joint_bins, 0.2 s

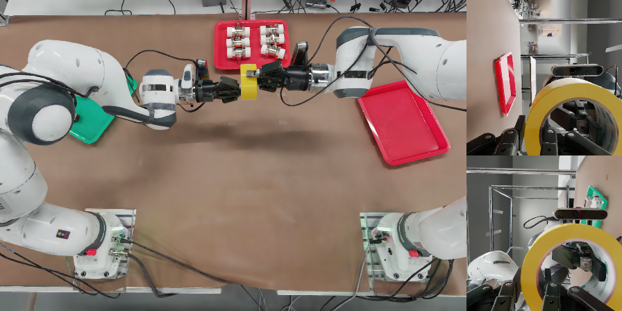R joints 17 14 15 -127 116 112 -59, 443 -2 315, 2 100 1, 0 1 -100, 25. L joints -13 28 -18 -122 -115 111 67, 456 7 226, 2 -100 -1, 1 0 100, 19. Camera -53 32 1047, 32 2 -95, 0 -100 -2

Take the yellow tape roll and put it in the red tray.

128 128 128 128 128 128 129 0 127 128 129 129 129 127 128 158
